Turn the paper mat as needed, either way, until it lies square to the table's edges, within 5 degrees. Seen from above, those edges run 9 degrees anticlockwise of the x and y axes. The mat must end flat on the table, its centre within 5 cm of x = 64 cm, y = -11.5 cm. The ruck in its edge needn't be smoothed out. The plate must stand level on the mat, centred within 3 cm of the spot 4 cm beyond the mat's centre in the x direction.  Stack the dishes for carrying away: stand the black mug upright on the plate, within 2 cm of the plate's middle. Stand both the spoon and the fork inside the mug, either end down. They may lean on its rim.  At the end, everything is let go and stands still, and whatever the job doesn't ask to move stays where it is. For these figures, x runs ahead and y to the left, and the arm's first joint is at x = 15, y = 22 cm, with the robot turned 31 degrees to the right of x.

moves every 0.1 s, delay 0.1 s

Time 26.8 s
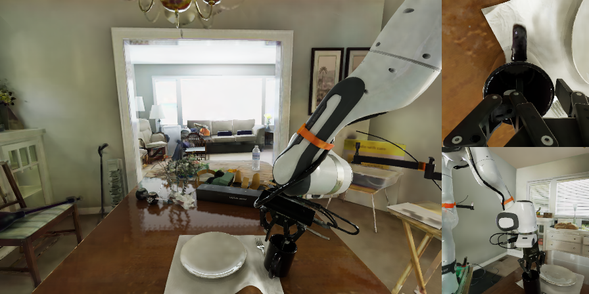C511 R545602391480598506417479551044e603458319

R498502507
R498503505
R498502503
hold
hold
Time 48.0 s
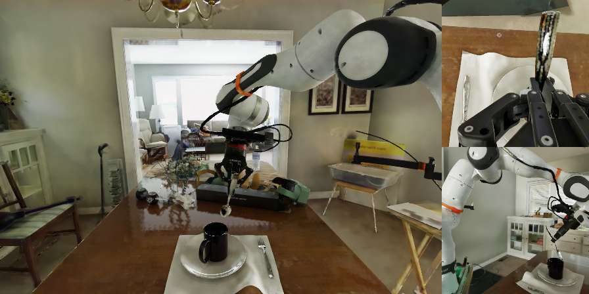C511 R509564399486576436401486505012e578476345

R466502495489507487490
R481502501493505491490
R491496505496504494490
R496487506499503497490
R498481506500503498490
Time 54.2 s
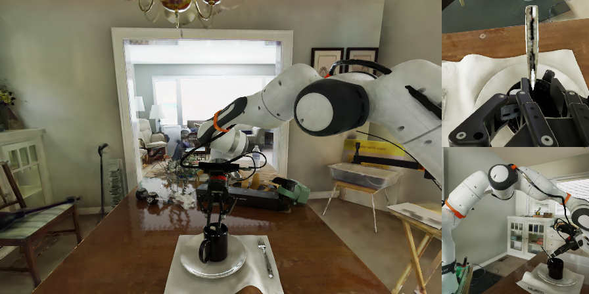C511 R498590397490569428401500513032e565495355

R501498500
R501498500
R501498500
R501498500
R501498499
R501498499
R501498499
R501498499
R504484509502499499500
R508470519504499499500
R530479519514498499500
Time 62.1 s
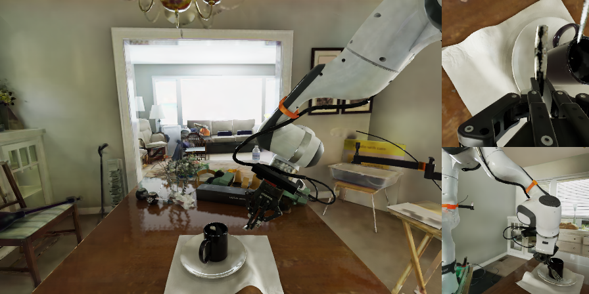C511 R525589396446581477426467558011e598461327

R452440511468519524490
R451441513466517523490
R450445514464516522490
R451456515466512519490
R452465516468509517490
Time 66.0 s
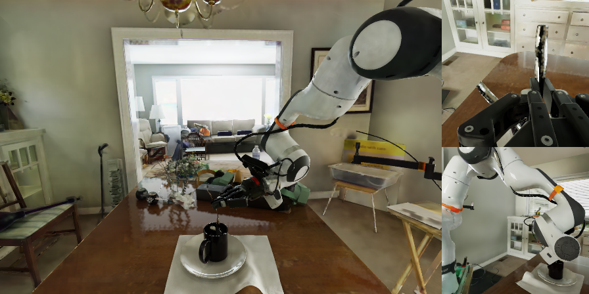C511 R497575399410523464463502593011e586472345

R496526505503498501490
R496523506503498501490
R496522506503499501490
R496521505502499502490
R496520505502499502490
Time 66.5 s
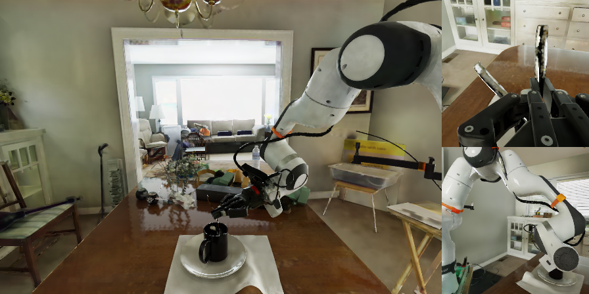C511 R498582399410524464463502593011e583475348

R496520505502498501490
R496519505503498501490
R495518505503498502490
R496515504503498502490
R496512504502498502490
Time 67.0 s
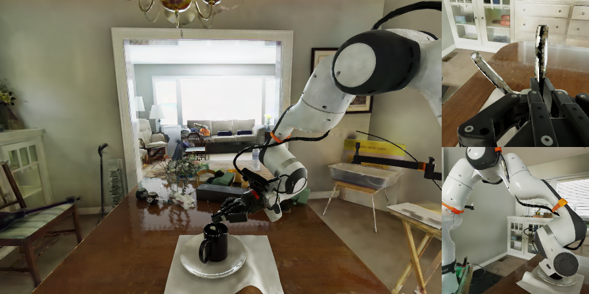C511 R497586399410524464463502593011e582477350

R496510504502498502490
R496508504502498502490
R496508504502498502490
R496508503502498502490
R497508503
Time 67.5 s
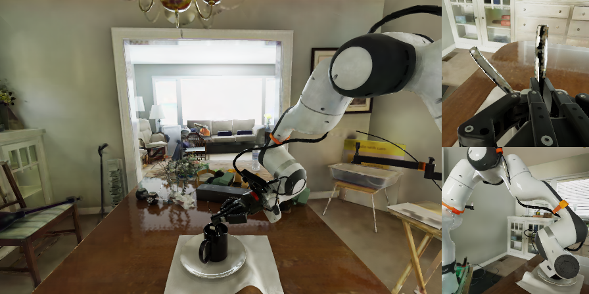C511 R497587399410523463463502593011e581478351

R498506502
R499503501
hold
hold
R500498499
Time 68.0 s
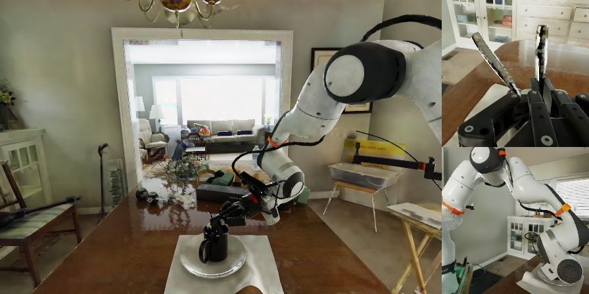C511 R496589400410523462461500592011e580481353

R500498499
R501498499
R501498499
R501498499
R501498499
R501498499
R501498499
R501498499
R501498499
R501498499
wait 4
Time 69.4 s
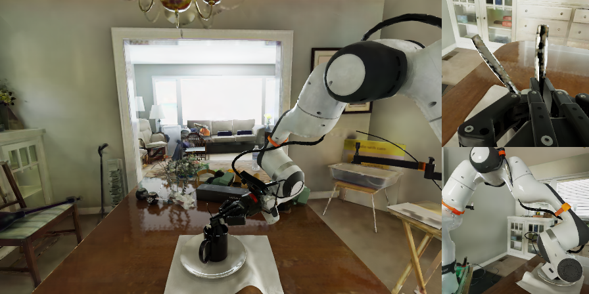C511 R496589400410523462461500592011e580480353

hold
hold
hold
hold
R500501501500501499529
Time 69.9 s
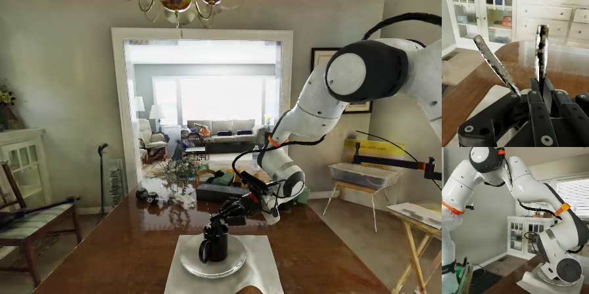C511 R496589400410522462461500592011e580480353

R500501501500501499529
R500501501500501499528
R500501501500501499518
R499502501500500499509
hold
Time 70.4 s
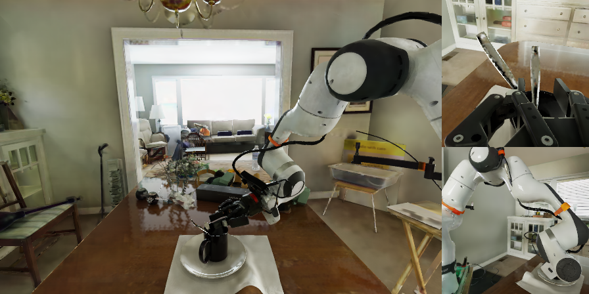C511 R497588400410523463462500592040e581480352

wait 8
R511492505
R523483510
R532466518
R537451523
R533437525
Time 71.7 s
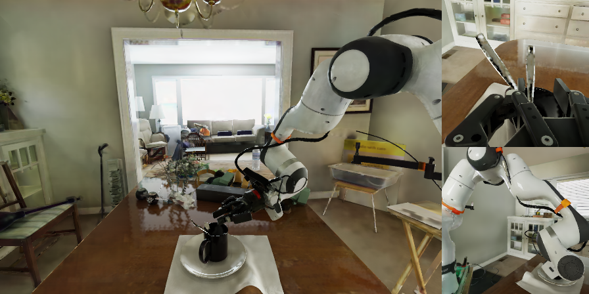C511 R501585403410524464463500593040e583478351

R526431525
R517449515
R510470505
R506490497
R505500494499497501500
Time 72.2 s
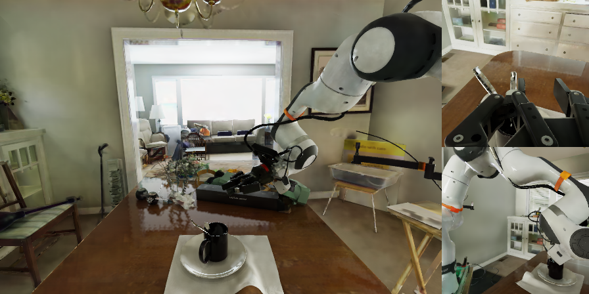C511 R507566412410524465464499593040e590472347

R505503496
R504503499
R504502501
R502501501
hold
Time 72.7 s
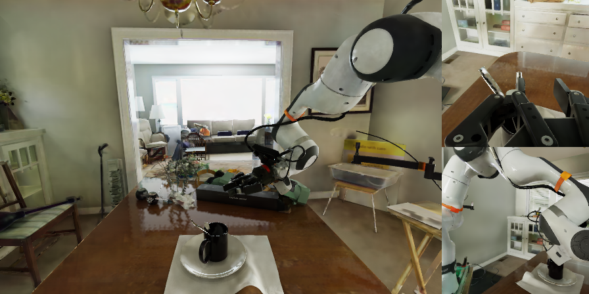C511 R509566410410523463462501592040e590472347

hold
hold
hold
hold
hold
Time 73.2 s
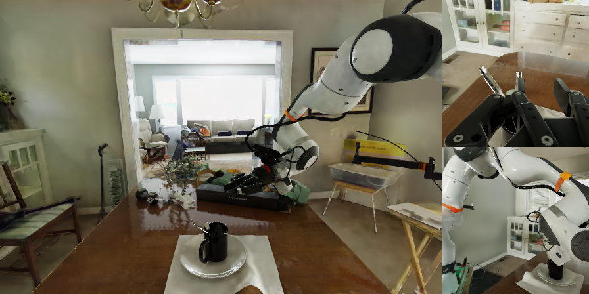C511 R509566410410523463462500592040e590472347

hold
hold
hold
hold
hold
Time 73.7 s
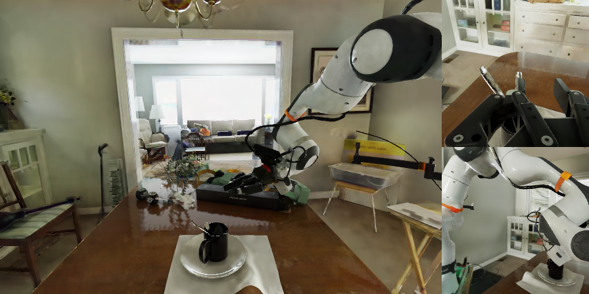C511 R509566411410523463461500592040e590472347

hold
hold
hold
hold
hold
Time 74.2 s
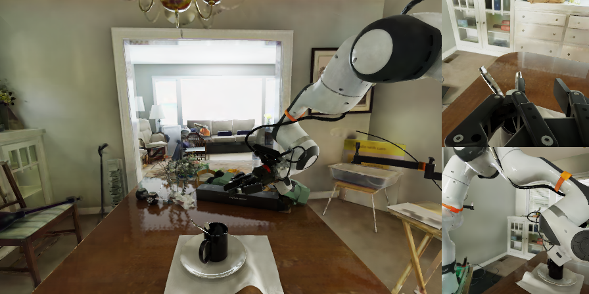C511 R509566411410523463461500592040e590472347

done
